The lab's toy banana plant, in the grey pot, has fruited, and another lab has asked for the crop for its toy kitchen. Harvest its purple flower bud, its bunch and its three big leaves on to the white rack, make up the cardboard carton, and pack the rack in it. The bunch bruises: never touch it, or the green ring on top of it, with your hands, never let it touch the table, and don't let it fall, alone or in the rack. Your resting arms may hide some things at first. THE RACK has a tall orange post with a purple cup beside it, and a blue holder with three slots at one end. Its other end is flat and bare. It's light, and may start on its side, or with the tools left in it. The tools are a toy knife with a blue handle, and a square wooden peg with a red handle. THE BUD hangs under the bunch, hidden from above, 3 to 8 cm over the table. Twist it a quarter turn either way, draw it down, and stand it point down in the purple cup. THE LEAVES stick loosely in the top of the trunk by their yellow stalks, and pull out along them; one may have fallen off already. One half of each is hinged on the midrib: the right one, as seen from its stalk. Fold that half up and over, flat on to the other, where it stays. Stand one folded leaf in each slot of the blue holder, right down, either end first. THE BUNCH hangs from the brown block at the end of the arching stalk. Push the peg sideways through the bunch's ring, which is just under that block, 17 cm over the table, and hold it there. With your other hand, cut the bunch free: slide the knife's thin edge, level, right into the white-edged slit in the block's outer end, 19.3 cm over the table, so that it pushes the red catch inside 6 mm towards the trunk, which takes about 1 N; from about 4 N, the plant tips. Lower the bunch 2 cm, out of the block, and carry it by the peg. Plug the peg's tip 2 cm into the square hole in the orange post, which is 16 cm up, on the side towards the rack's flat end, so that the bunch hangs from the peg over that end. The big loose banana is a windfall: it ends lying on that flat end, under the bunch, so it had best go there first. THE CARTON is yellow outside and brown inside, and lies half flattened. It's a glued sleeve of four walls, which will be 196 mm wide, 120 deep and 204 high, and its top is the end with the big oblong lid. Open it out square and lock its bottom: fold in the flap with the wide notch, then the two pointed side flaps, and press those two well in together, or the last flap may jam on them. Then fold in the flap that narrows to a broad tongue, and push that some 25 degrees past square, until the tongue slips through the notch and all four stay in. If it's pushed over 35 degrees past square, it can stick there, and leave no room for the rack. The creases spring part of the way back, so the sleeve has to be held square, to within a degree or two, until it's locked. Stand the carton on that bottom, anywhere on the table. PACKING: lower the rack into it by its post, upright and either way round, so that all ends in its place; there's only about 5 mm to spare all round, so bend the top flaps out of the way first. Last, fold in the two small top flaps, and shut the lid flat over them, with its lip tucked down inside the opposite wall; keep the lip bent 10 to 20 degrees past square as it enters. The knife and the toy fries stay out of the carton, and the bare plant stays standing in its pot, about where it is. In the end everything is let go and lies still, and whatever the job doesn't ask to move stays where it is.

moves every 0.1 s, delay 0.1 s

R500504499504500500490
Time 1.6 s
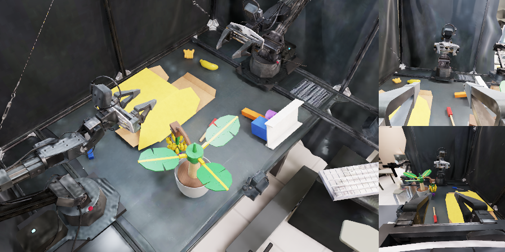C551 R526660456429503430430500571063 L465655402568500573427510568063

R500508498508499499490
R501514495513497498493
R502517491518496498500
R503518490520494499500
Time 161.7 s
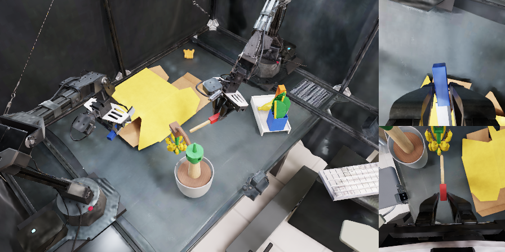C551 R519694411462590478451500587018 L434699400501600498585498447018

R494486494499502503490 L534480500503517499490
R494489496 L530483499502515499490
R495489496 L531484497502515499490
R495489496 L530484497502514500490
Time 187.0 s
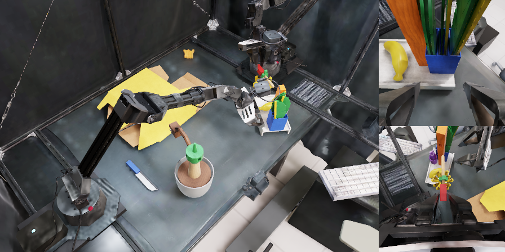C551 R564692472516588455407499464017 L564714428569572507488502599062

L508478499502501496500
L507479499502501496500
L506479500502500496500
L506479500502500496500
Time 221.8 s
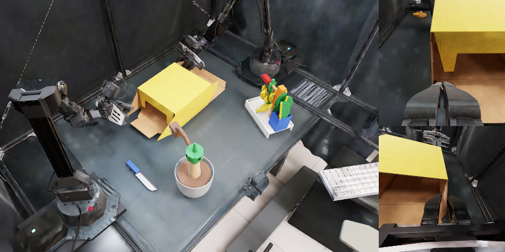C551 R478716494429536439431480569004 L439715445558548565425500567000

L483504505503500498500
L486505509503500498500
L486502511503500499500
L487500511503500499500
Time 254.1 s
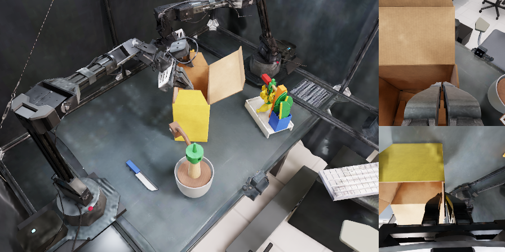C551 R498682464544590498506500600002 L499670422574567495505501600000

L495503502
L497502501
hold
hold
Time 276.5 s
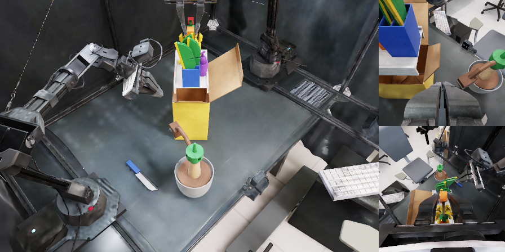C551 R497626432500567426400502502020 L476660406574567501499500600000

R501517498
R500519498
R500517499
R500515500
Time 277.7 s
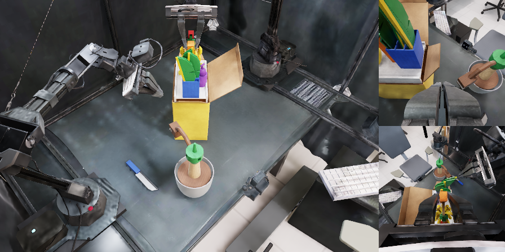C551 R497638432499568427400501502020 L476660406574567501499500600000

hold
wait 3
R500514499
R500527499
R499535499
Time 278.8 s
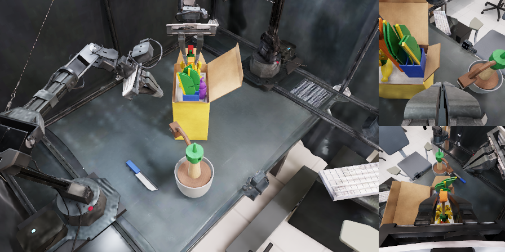C551 R497654431500568427400501501020 L476660406574567501499500600000

R500537499
R500537500
R500538500
R500536500
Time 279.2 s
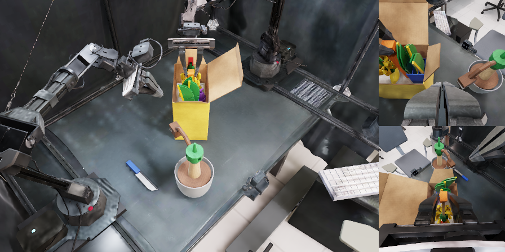C551 R497667431499568426400500501020 L476660406574567501499500600000

R499534499
R499529499
R499527500
R500524499
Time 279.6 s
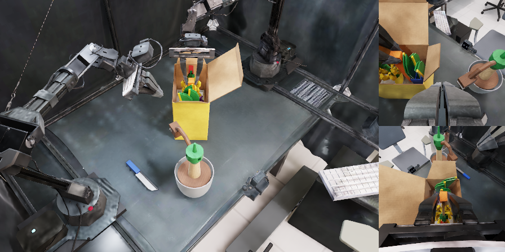C551 R497675432498567426400499501020 L476660406574567501499500600000

R499519499
R499516499
R500516499
R500516500
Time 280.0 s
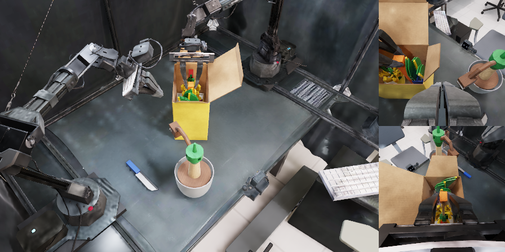C551 R497679431498567426400499502020 L476660406574567501499500600000

R500516500
R500517499
R500517500
R500514500
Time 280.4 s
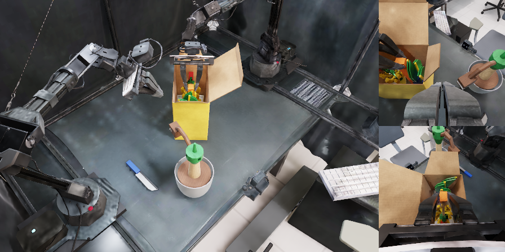C551 R497682431498567426400499502020 L476660406574567501499500600000

R500511500
R500509500
R500509500
R500508500
R500508500
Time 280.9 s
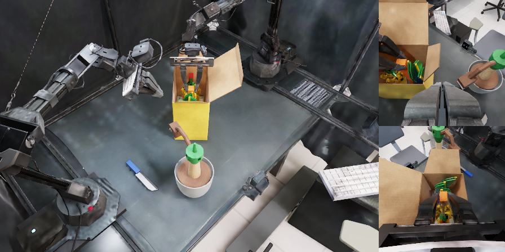C551 R497684431498567426400499502020 L476660406574567501499500600000

R500507500
R500504500
R500502500
hold
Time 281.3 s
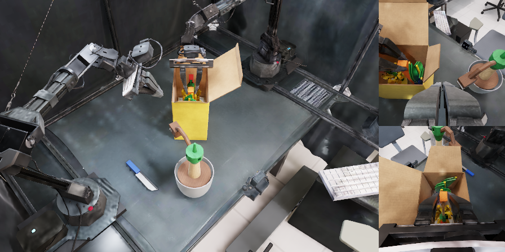C551 R497685431499567426400501502020 L476660406574567501499500600000

hold
R499500500500500500524
R499500500500500500524
R500501500500500500519
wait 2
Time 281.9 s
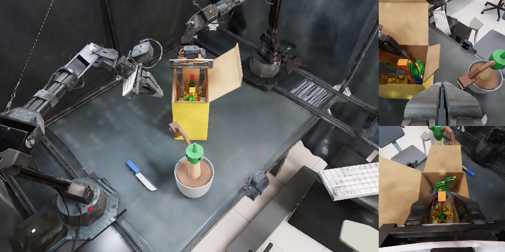C551 R497686431499567426400501502041 L476660406574567501499501600000

hold
hold
hold
hold
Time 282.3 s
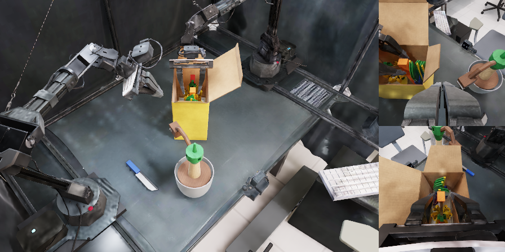C551 R497686431499567426400501502041 L476660406574567501499501600000

hold
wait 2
R500486507 L508504492500503501500
R501473513 L516508484499505501500
R500460518 L523512478499507501500
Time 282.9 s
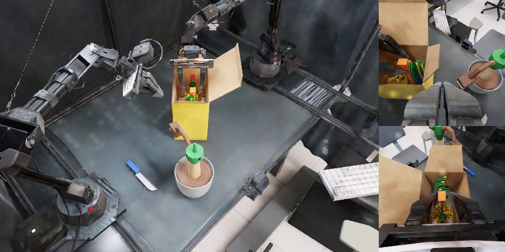C551 R498685432501568426400502501041 L477660405574567500500500600000

R497466515 L518510482499506501500
R500467517499502502509 L516510486500505501500
R504465520499502501509 L516512489500505501500
R506461522499502502505 L518514490499505501500
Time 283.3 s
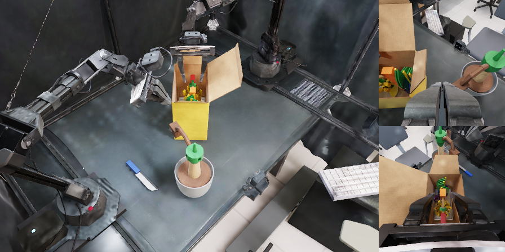C551 R499675437501567426400502501047 L483663400574568495506501600000

R503469518 L515511491499504501500
R501481511 L516512495500504501500
R499490505 L517514497500504501500
R498494503 L517515498500505501500
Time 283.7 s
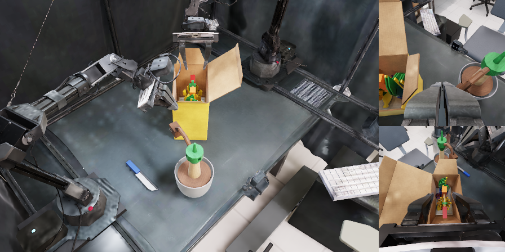C551 R501667442500567426400501501050 L488667398573568492510501599000

R497494502 L512510498500503501500
R497494502 L511507499501503500500
R496494502 L510505499
R497496502 L510506499500503500500
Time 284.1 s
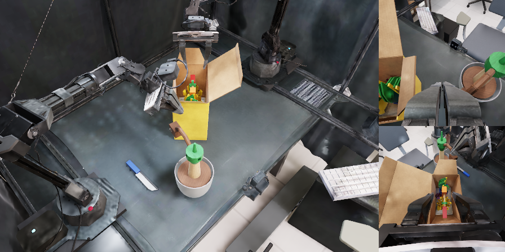C551 R500666442499567426400501501050 L491671398571569489513502599000

R499498501 L510505498
L510504499
L511503499501503500500
L510502499502503500500
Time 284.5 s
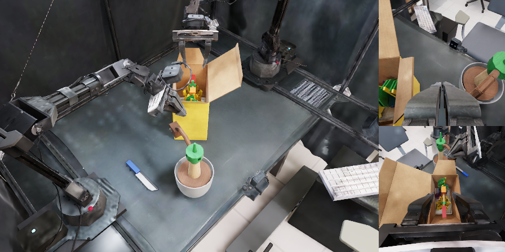C551 R500665442499567426400500502050 L494674398571570487515503599000

L508500499502502499500
L505498500
L504497500
L503497499
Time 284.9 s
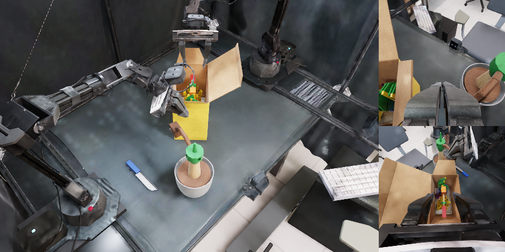C551 R500665442499567426400500502050 L495674398571570487516502599000

L503497499
L503497499
L503497500
L502498499
L501498500
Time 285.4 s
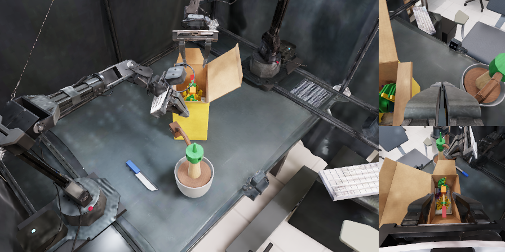C551 R500665442498567426400500502050 L496674398571569487517501599000

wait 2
R507493512496497504500 L500499508
R514486522493495508500 L500499517
R516486526493495508500 L499500521
R518490529492494508500 L497496524
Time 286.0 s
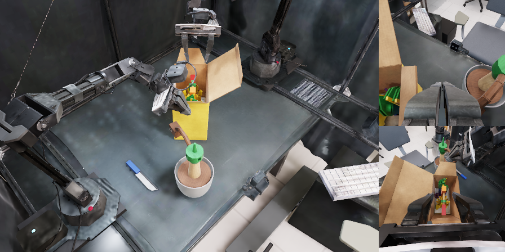C551 R502661447497563422400493499050 L497673400571569487518500598000

R521491529491492509500 L497492525
R517494524492494507500 L497492521
R516498525491495507500 L496494525
R518501528489493509500 L497494530
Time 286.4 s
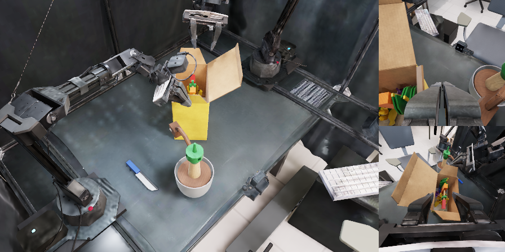C551 R508656456495554416402480492050 L497671407571569486519500598000

R519504531486493511500 L497499535
R518506530484494511500 L497503537
R518509523484495510500 L497511534
R518512518483495510500 L496516531
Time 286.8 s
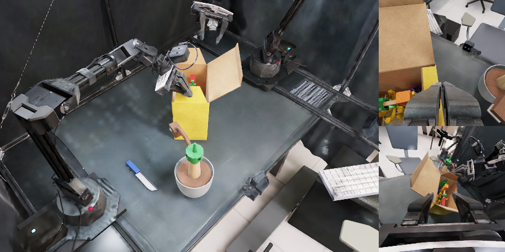C551 R514656467495540409409461488050 L498671417571569486519501598000

R518514512483495510500 L496519526
R519514508483495509500 L496520524
R517512504485496508500 L494498520
R515511501487497506500 L491477517
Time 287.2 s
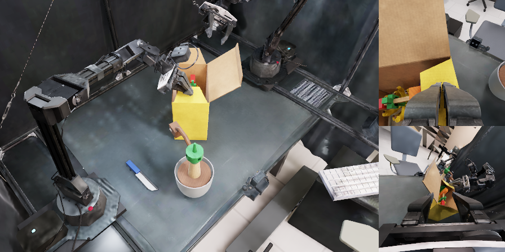C551 R520658471495522403418444491050 L499676424571569486519501598000

R514511500488497505500 L489463514
R510510500491498502500 L491470509
R512510498490498502500 L493477519500496499500
R515510497489498505500 L493481531500494498500
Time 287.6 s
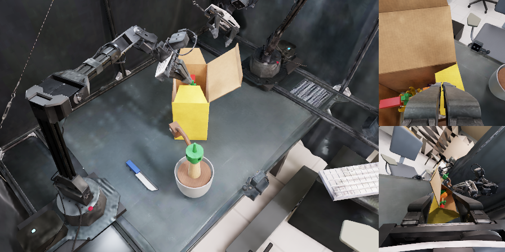C551 R525660471497510401424435496050 L498667428571569486518501598000

R516511497489498504500 L493482534500493498500
R510509499492499501500 L493487539500492497500
R504507500496500497500 L495491541500492496500
R501506500497500496500 L496495544500491496500
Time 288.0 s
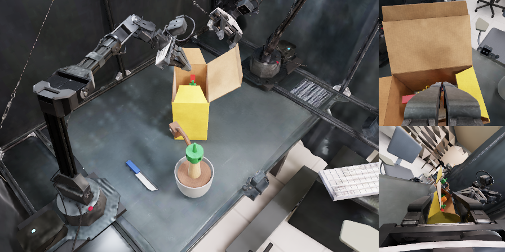C551 R529661470498501400430428500050 L497662440574567491512500599000

R501505501498500496500 L494496534499492497500
R501505500498500496500 L495494535500492497500
R501506500498500496500 L496493538500491496500
R501504500499499497500 L495493544500490495500
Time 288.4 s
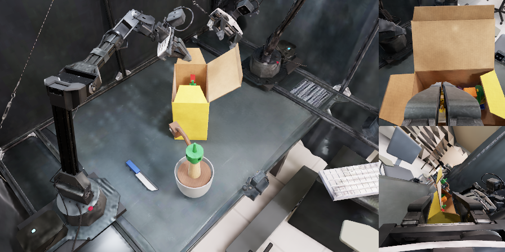C551 R529662470498500400429430501050 L498662454577563497503501600000

R500502500 L494494534500492496500
L494493535500492496500
L495492539501492496500
L495491544501491495500
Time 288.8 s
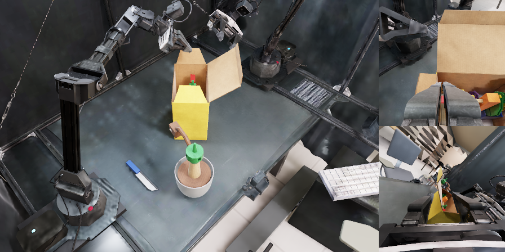C551 R529662470498499400428431502050 L498662464580560503496501600000

L493491534501492496500
L493493533501492497500
L494492538501491496500
L494493538501492496500
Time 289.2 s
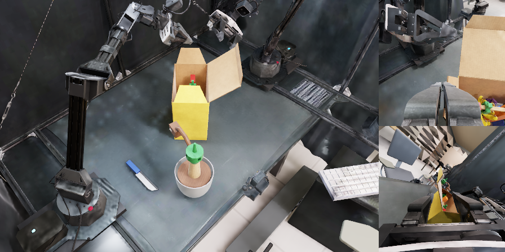C551 R529663470499499400428431501050 L499662477582557509488502599000

L492506525501494497500
L490515512501496499500
L492524503501497499500
L491522498
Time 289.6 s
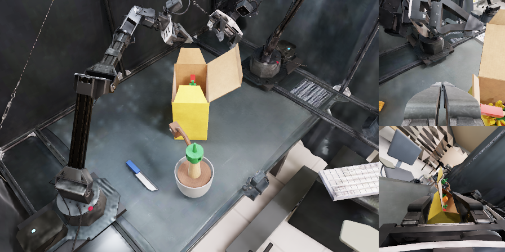C551 R529663470499499400428431501050 L499669485582555513483503598000

L492505496502498499500
L492491498502498499500
L493480488502498499500
L493477478503498499500
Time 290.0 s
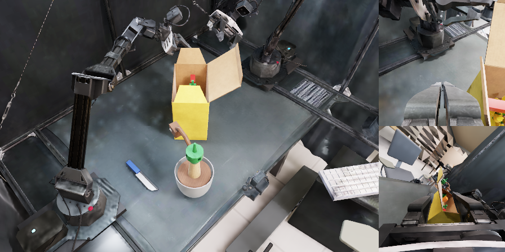C551 R529663470499499400428431501050 L498678484582556513482504598000

L493476471503498499500
L495476467503499499500
L498479465
L500482463
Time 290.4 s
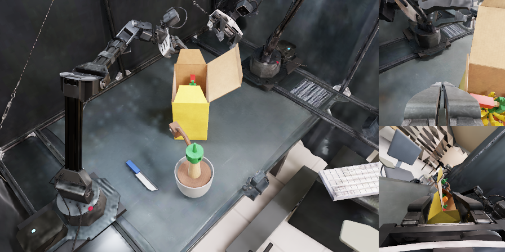C551 R529663470499500400428431501050 L496675476582555515480503598000

L502486463
L502490464
L503498466
L503506468
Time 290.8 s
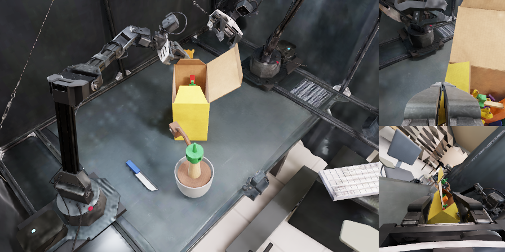C551 R529663470499500400428431501050 L496674466582555516480502598000

L502510473
L502513475
L502493478
L499473481
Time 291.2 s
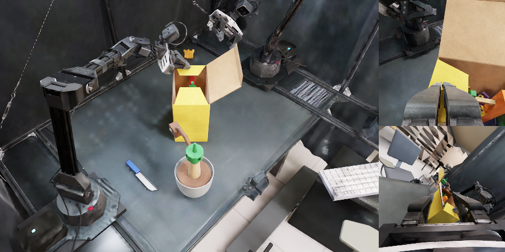C551 R529663470499500400428431501050 L497677459583554517480501598000

L497458484
L495463490
L484467493502500502500
L472469494501499504500
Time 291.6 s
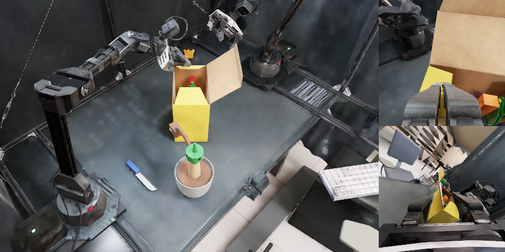C551 R529663470499500400428431501050 L497670455582555514481503598000

L474472497501498504500
L465482502501496505500
L459490502501496507500
L455494502501496508500
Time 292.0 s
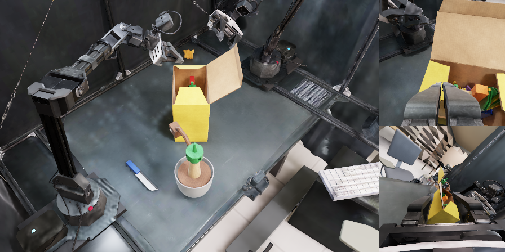C551 R529663470499500400428431501050 L489666453579560514480503598000

L463493502501496506500
L469495501500497505500
L473496499500497504500
L474495499500497504500
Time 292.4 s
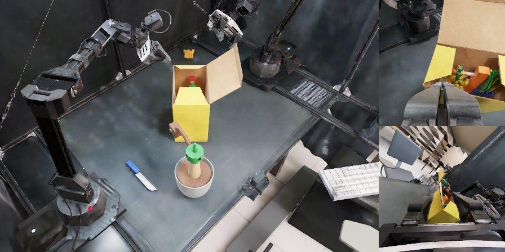C551 R529663470499500400428431501050 L479666454574566515478502598000

L475494501500496503500
L479496499500497503500
L482494499500498502500
L484493498501498502500
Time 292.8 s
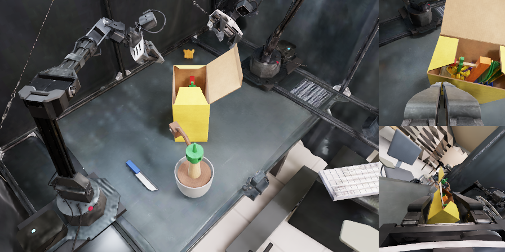C551 R529663470499500400428431501050 L473667455571568516476502597000

L484494499501498502500
L484493500501498502500
L484493499501498502500
L488493499
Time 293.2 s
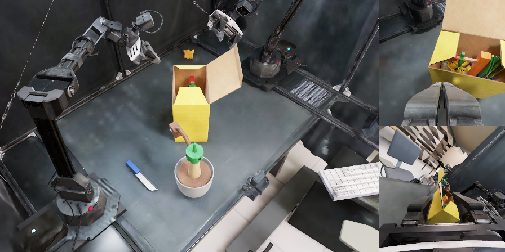C551 R529663470499500400428431501050 L470667455570570515476503597000

L491492500
L493491499
L493492500
L493491500
L493492499
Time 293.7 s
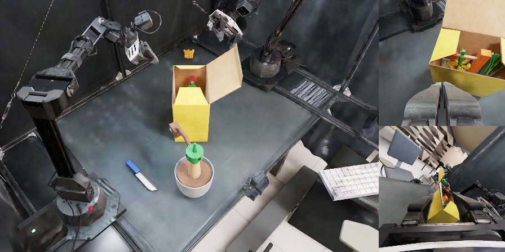C551 R529663470499500400428431501050 L469667455569571516476502597000

L495493499
L496497500
hold
hold
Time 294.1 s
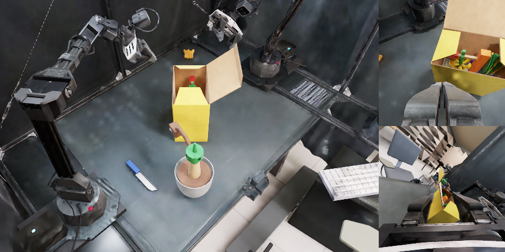C551 R529663470499500400428431501050 L467665455569570517475501597000

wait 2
R500501492500499501500
R499501485
R499501481499498502500
R499501482
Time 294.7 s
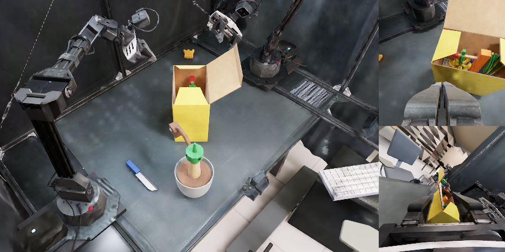C551 R529663467499500400428430501050 L467665455569570517475501597000

R499501488
R500501490
R501501491499500501500
R502502491
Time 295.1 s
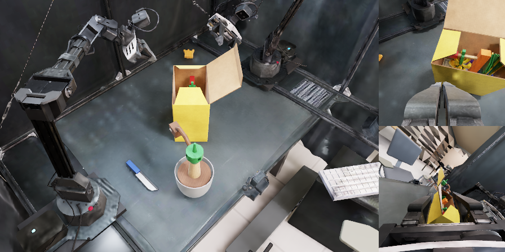C551 R528663463500499400429430500050 L467665455569570517475501597000

R502502490
R502502490
R502502491500500501500
R502501494500499501460
